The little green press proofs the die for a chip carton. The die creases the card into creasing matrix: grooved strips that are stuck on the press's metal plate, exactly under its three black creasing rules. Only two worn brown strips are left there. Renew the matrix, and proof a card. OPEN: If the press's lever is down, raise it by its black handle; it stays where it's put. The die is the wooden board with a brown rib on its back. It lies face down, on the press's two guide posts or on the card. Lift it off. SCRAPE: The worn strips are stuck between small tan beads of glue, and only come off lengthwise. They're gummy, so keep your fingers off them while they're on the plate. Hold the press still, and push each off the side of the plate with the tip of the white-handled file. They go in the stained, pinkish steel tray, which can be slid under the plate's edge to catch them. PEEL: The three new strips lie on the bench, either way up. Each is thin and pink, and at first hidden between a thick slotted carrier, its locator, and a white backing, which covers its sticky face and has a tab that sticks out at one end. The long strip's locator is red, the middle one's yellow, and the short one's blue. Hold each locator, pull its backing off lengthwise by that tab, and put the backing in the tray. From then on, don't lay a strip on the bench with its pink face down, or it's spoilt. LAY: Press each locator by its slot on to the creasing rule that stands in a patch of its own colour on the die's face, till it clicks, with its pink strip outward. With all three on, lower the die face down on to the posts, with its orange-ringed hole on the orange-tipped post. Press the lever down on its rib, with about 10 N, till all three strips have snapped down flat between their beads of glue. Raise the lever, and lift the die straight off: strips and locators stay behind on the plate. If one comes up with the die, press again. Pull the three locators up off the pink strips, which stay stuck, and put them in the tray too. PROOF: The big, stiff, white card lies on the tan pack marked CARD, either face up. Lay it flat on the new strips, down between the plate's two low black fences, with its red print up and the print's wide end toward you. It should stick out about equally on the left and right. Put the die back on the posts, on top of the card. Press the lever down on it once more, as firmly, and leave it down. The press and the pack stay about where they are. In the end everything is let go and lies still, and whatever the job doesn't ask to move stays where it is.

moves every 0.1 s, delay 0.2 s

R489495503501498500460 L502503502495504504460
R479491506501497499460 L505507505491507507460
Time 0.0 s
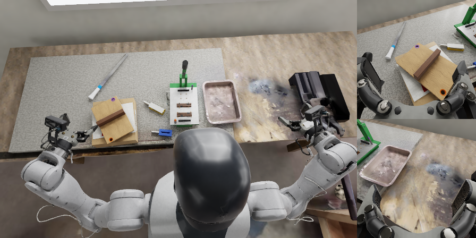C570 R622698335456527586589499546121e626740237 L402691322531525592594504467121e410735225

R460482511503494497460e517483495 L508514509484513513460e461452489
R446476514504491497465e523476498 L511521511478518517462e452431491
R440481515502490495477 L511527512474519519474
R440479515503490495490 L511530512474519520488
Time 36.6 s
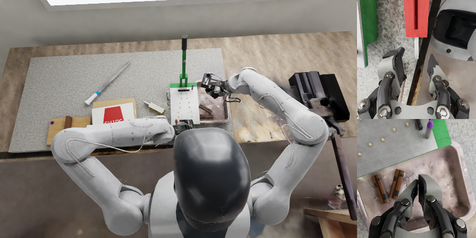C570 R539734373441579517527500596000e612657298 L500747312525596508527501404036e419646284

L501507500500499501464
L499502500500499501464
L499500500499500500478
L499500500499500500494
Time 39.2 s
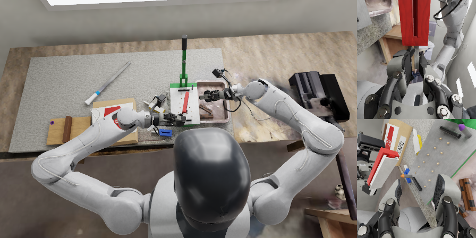C570 R528716358410541510542580543055e627664290 L510706326598519511518402509006e395669267

R487485476472518522500 L501494501494494493494
R488487477475516520500 L500496501497497497494
R489490478478514518500
R492494484485509513500
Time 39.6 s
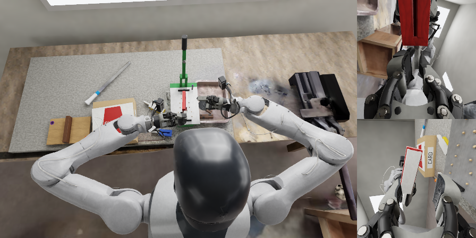C570 R522708350405518525517598497055e635670282 L511703328597507522502403524006e393672265

R494496488491505508500
R497498495496503504500
R498499497
hold
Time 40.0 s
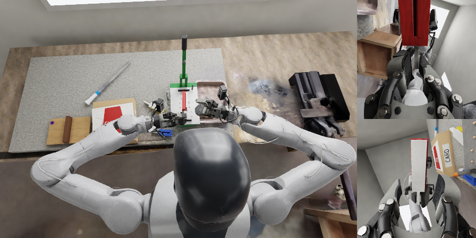C570 R520706345407508535500597477055e639674279 L511703328597507522501403525006e393672265

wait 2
R491501503
R483501507499499500500
R477503508
R474503509
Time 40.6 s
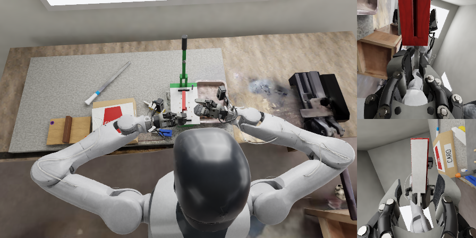C570 R518705345407507535499597476055e637674281 L511703328597507522501403525006e393672265

R478504506
R483503504
R492502503500500499466
R497501500500500499466
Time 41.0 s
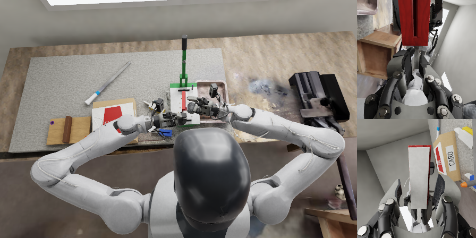C570 R509706348406508535499597476055e631672288 L511703328597507522501403525006e393672265

R499500500500500500478
R499500500500500500489
R499500500500499500489
R499500500500499500489
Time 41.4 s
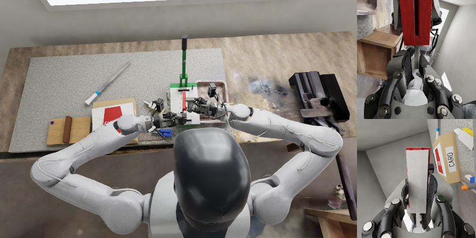C570 R508707349407508535500597476034e630671290 L511703328597507522501403525006e393672265

hold
R499501503 L500500497
R499501505 L500499494
R501504514 L500497486
